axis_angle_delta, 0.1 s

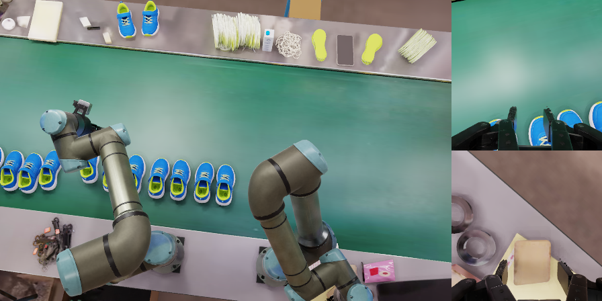R -79 -443 31, 1 0 -100, -65 76 -1, 63. L 399 509 229, 33 -9 -94, -26 -97 0, 35. Camera -132 -39 1714, 32 4 -95, 12 -99 0

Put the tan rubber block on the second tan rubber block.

right position: 0.0 0.0 -0.8; rotation: -0.32 -0.76 -0.57 0.1; gripper: 6.3
left position: 0.0 0.0 0.0; gripper: 3.6
